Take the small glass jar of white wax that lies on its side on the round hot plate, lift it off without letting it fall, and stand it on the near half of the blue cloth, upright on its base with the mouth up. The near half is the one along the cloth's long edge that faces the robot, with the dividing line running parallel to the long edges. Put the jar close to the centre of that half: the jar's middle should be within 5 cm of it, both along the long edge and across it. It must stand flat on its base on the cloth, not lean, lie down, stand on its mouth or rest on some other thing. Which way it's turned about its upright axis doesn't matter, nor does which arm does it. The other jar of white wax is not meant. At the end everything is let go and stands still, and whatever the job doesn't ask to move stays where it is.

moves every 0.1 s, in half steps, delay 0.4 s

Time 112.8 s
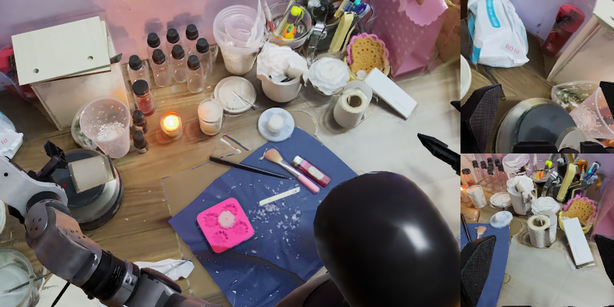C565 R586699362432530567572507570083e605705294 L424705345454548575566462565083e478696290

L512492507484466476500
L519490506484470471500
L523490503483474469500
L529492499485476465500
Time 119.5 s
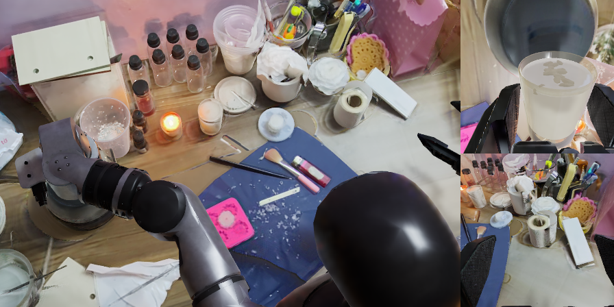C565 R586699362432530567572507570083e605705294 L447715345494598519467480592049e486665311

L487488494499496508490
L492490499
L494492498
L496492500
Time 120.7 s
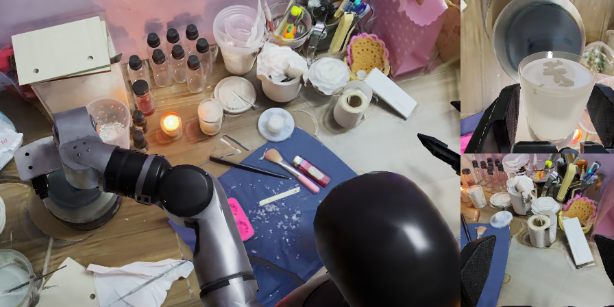C565 R586700363432530567572507570083e605705294 L445710343480597514466480592049e492663315

L480502507507516514490
L478502506506518516490
L474500511511524520490
L480502507509520515490
L481500509507522518490
L480498515509526524490
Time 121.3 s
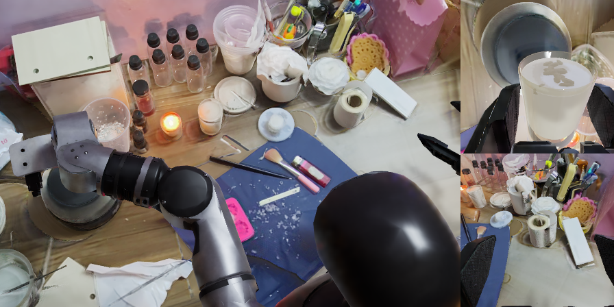C565 R586700363432530567572507570083e605705294 L442709346474594521476473593049e491664314

L475498518509528530490
L473496521509528534490
L480494515507518525490
L481494514507518525490
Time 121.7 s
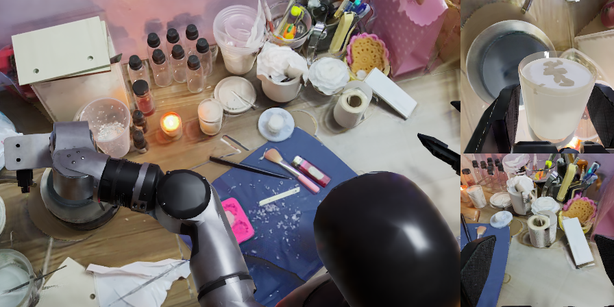C565 R586700363432530567572507570083e605705294 L438709348467590530492465593049e490668314

L475496513509518530490
L474500511510522537490
L477494512513524540490
L487484510516526539490
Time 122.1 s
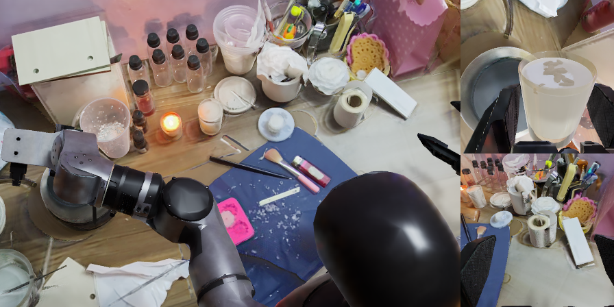C565 R586700363432530567572507570083e605705294 L434709350459583538511463592049e489673313

L493480510516526539490
L505476509515530537490
L510476507513530536490
L517474501512532533490
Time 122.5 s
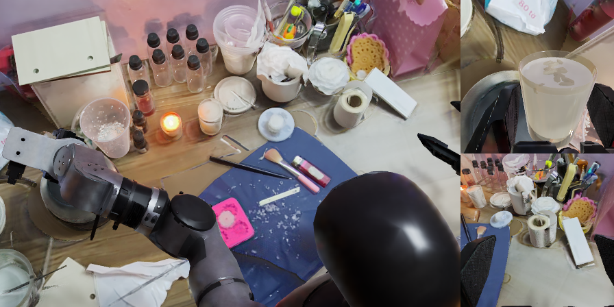C565 R586700363432530567572507570083e605705294 L430711352449571549533464587049e489684310

L523474497512534533490
L527476494509530530490
L528476490508526527490
L524476489508524523490
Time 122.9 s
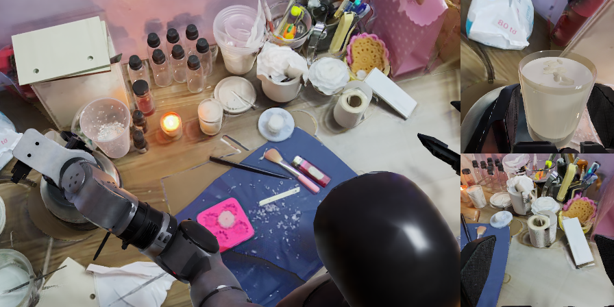C565 R586700363432530567572507570083e605705294 L432710353447557563556468577049e490694304

L523480486507520518490
L523482488506516516490
L525486487505514513490
L525488487505514513490
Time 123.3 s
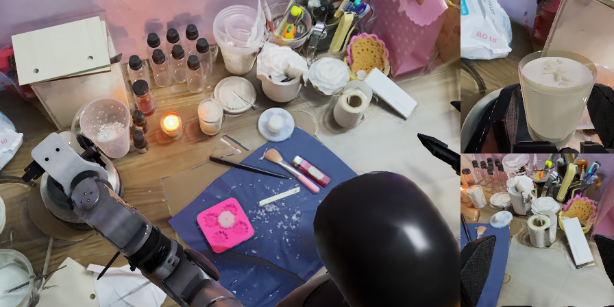C565 R586700363432530567572507570083e605705294 L437709353453548574574477563049e490702296

L519490486504512511490
L517490486504510511490
L517490486505510509490
L520490485505510509490
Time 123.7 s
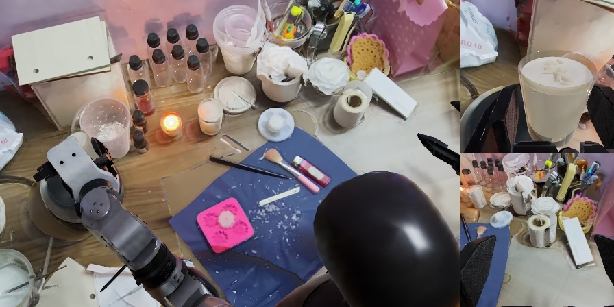C565 R586700363432530567572507570083e605705294 L443708353459543580583483552049e490705291

L522490485505510509490
L520490483504510511490
L516492483504508511490
L518490484505508509490
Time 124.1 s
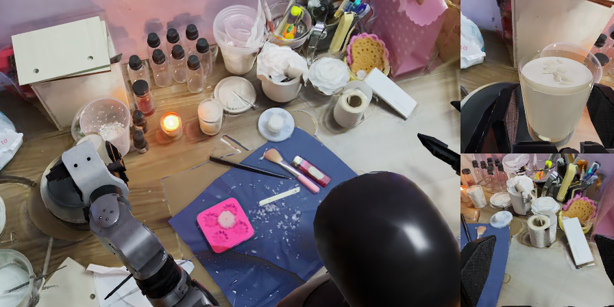C565 R586700363432530567572507570083e605705294 L448708352464542583588486545049e490707288

L518490484505508509490
L520492483505508509490
L520492483505508509490
L520490485505508509490
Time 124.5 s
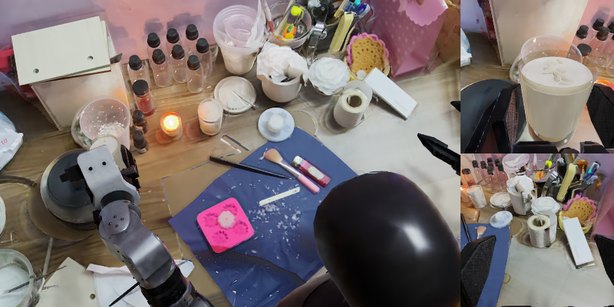C565 R586700363432530567572507570083e605705294 L454708351470541586592489537049e491709284

L520492485505508509490
L509492484503504508490
L509492484505504509490
L513494484506506507490
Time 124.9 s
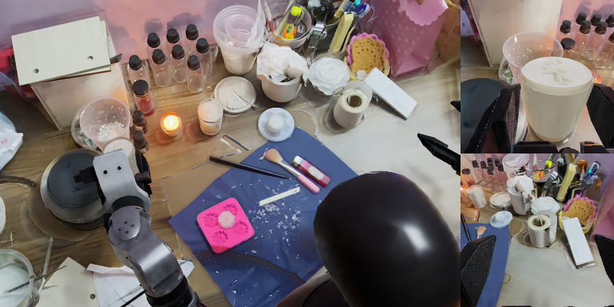C565 R586700363432530567572507570083e605705294 L461709350477539589596493528049e492711280

L517496481505506509490
L520492485505508509490
L520492485505508509490
L520494483506508507490
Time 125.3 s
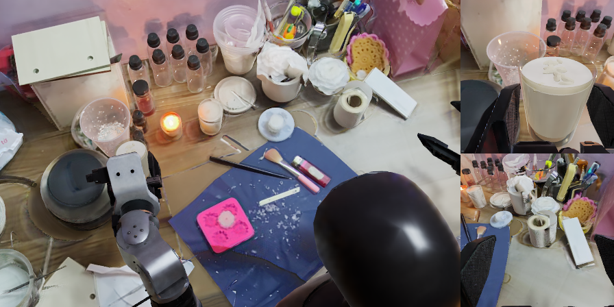C565 R586700363432530567572507570083e605705294 L466709350482538591598496521049e493711277

L514494482504504506490
L513492484506504507490
L515494485506506507490
L519496482504506506490
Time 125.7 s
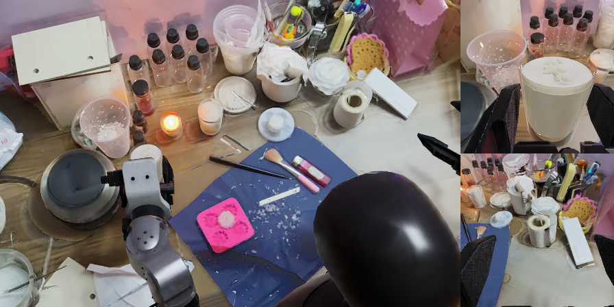C565 R586700363432530567572507570083e605705294 L472709349488537592599499513049e494712274

L520494485506508507490
L518494484506506507490
L518496484506506507490e517506477
L519494482506506507490
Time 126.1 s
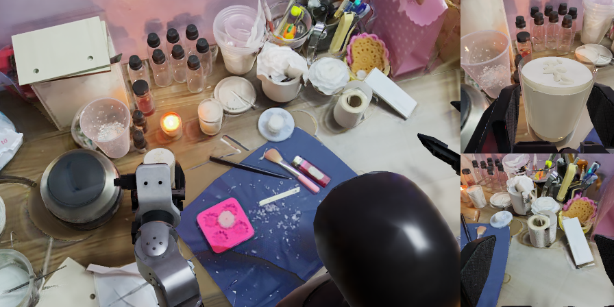C565 R586700363432530567572507570083e605705294 L477710348494536593600502506049e495713271

L504494485504502506490
L503496484504502506490
L509498484504502506490
L514500482504504506490
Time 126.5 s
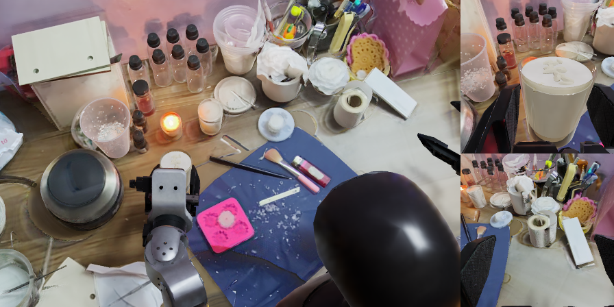C565 R586700363432530567572507570083e605705294 L484711347502535594600503497049e497714268

L515498485507504505490
L515498485507506505490
L516498483507506505490
L516498483504506506490
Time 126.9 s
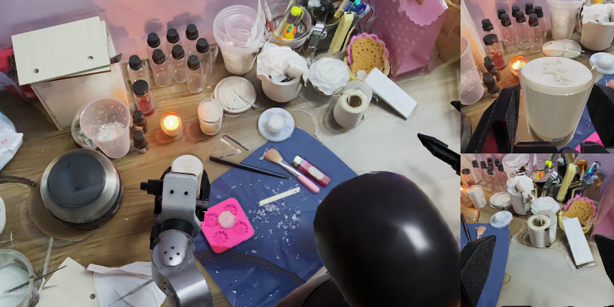C565 R586700363432530567572507570083e605705294 L488711346506535594600504492049e498714265

L511496485504502506490
L511496485505504504490
L513500484506504502490
L515500485506504502490
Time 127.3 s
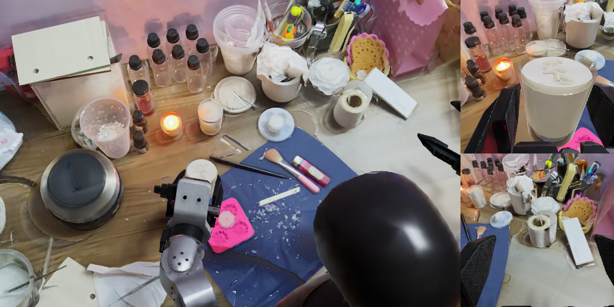C565 R586700363432530567572507570083e605705294 L494713344512533594599505485049e500714262

L515502485506504502490
L515502485506506502490
L515502485506506502490
L515502485506506502490
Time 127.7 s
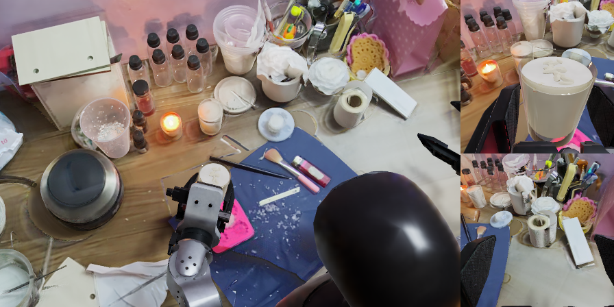C565 R586700363432530567572507570083e605705294 L500713343519532593597506478049e501714259

L511502485505504504490
L511502485504504502490
L513502484504504502490
L516504483504506500490
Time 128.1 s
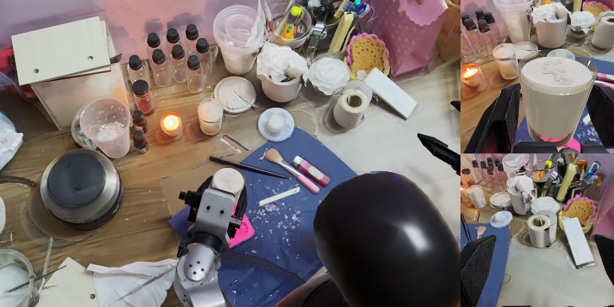C565 R586700363432530567572507570083e605705294 L505715341526530592595506471049e503713256

L518504484504506500490
L515502485506506501490
L515502485506506501490
L515504485504506500490
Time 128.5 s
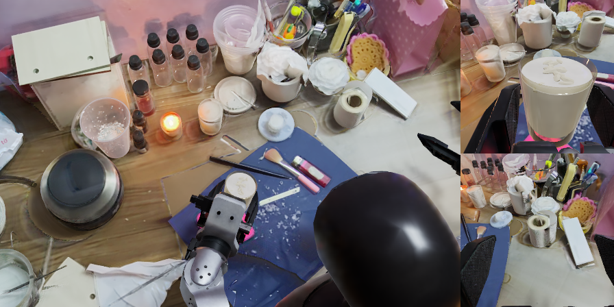C565 R586700363432530567572507570083e605705294 L510716340532529590593506465049e503713254

L507500488
L506502487503502499490
L510502487505504498490
L515506485505508498490
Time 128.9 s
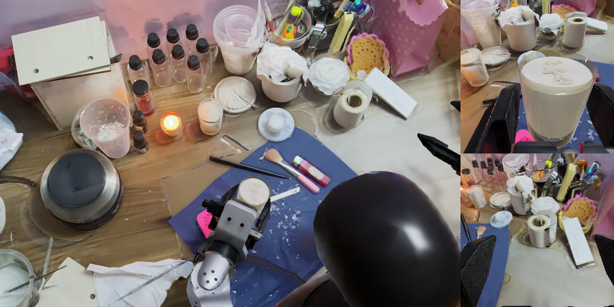C565 R586700363432530567572507570083e605705294 L516717338539526588591506458049e504712251

L518506484504508495490
L518504484504508495490
L517504486504508495490
L512500488503504497490
